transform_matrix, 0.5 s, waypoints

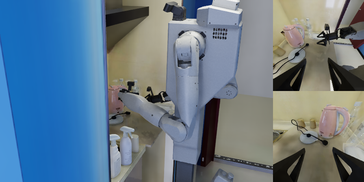R 415 -241 143, 94 9 -33, 10 -99 1, 80. L 395 -13 261, 9 -90 -43, -99 -11 2, 63. Camera -316 1677 984, 35 -87 -34, -93 -38 0
right matrix: 0.328 0.104 0.939 0.415 0.048 -0.994 0.093 -0.241 0.943 0.015 -0.331 0.143; gripper: 0.080
left matrix: 0.062 -0.994 0.091 0.395 -0.427 -0.109 -0.898 -0.013 0.902 0.017 -0.431 0.261; gripper: 0.063

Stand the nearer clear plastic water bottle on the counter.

right matrix: 0.305 -0.070 0.950 0.426 -0.024 -0.998 -0.066 -0.276 0.952 -0.003 -0.306 0.144
left matrix: -0.017 -1.000 -0.022 0.429 -0.453 0.027 -0.891 -0.063 0.891 -0.006 -0.454 0.281
